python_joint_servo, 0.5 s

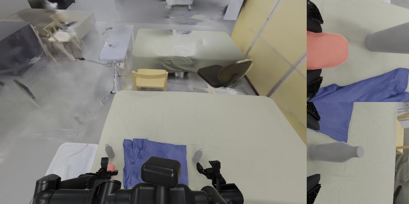R joints 46 -28 -24 -133 -33 30 6, 353 -359 169, 83 13 -54, 16 -99 0, 82. L joints 6 90 -48 -122 93 0 33, 289 380 61, 47 1 -88, 5 -100 1, 66. Camera -118 47 1339, 68 0 -73, 2 -100 2
right.servo_j([0.804, -0.492, -0.421, -2.325, -0.581, 0.519, 0.111])
right.gripper.move(0.082)
left.servo_j([0.111, 1.571, -0.844, -2.129, 1.624, -0.007, 0.570])
left.gripper.move(0.066)

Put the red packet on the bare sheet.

left.servo_j([0.137, 1.542, -0.873, -2.057, 1.583, -0.039, 0.521])
left.gripper.move(0.056)
